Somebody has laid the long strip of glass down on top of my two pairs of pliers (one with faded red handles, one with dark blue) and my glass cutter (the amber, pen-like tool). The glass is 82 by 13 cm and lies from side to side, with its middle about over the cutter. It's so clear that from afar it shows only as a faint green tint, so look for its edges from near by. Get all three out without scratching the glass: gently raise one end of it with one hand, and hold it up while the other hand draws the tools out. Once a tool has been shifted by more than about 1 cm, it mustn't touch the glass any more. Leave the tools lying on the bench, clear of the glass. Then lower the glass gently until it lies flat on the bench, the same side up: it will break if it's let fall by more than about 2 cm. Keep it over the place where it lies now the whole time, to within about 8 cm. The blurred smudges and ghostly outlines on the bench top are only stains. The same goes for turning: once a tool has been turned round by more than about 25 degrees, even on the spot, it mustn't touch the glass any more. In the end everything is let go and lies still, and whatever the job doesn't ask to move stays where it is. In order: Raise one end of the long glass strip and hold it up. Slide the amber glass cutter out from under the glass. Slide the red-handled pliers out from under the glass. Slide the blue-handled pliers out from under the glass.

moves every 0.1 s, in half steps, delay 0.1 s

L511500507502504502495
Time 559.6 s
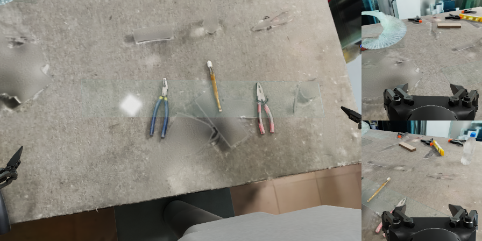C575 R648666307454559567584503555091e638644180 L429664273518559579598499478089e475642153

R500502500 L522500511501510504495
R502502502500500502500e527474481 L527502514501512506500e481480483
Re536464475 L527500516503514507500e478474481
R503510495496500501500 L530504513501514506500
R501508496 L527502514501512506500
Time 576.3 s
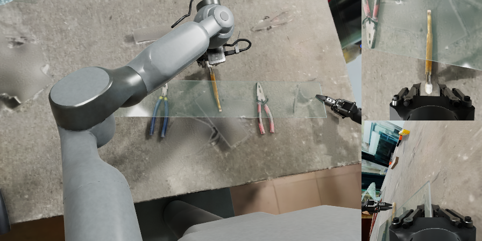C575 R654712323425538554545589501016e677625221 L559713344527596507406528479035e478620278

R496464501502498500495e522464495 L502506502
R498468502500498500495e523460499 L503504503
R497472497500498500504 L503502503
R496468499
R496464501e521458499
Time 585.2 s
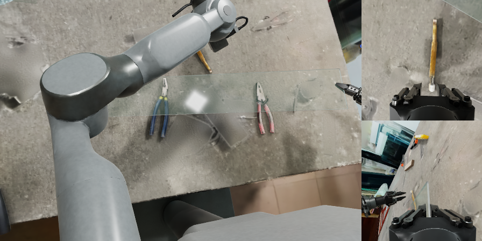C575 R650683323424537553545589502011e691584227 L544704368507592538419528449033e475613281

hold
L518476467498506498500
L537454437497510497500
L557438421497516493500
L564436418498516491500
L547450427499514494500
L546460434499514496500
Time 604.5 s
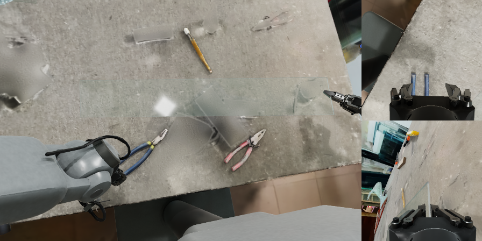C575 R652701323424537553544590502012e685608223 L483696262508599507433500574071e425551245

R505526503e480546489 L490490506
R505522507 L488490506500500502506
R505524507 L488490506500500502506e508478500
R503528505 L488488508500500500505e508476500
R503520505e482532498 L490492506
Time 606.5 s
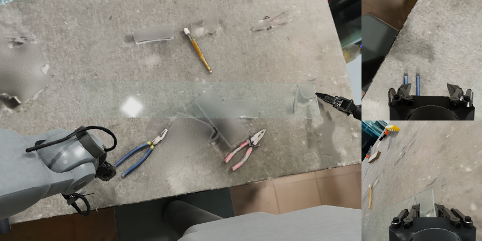C575 R656714324440558556571570503033e683613213 L477691265507599507433500575077e426542240

R527502492499500487505e517464506
R526492496499498494505e517462516
R520498492
R515492495498500498510
R512484494498500500509
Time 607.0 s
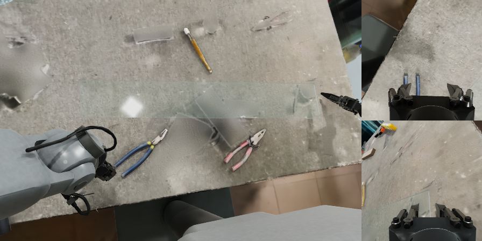C575 R661712324444562555576565504038e686605214 L477691265507599507433500575077e426542240

R510482494498500500507e512462509
R509482496e513460513
R508488492
R507492495
R505492495498500498509
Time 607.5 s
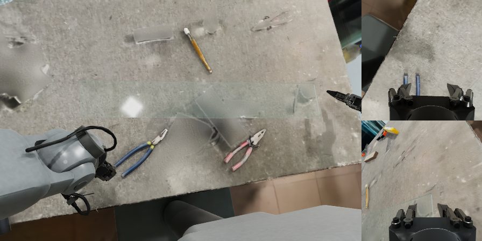C575 R662706324444561555575565504046e688599215 L477691265507599507433500575077e426542240

R503492495498500498509e506474508
R501492494498500500507e508472510
R504496493
R503494495
R501494496
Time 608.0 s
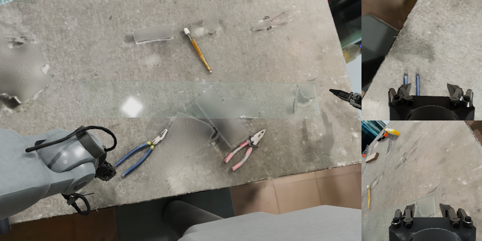C575 R663703324444562555576565503055e689595215 L477691265507599507433500575077e426542240

R501494496
R503496495e505478507
R503496495e506476510
R504498493
R503496497
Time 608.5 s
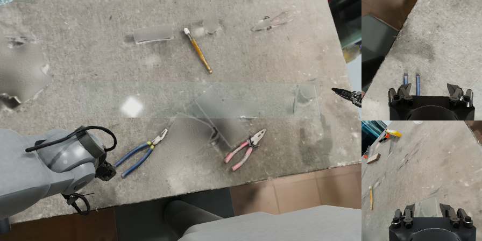C575 R663700324444562555575566503055e690592216 L477691265507599507433500575077e426542240

R503496497
R501496494
R503496495e503484503
R503498495e503482507
R503504495
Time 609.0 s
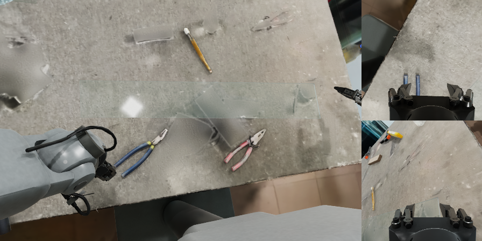C575 R663698324444561556575566503055e690590215 L477691265507599507433500575077e426542240

R501504494
R503504497
R503504497
R503506495
R503506495
R503504497
R502504498
hold
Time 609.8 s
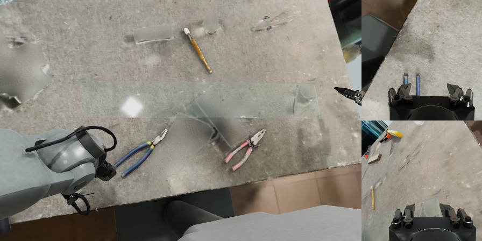C575 R663698324444562555576565503055e690589216 L477691265507599507433500575077e426542240

hold
hold
hold
hold
hold
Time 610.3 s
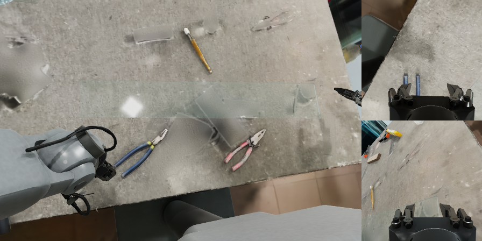C575 R663698324444562555576565503055e690589216 L477691265507599507433500575077e426542240

hold
hold
hold
hold
hold
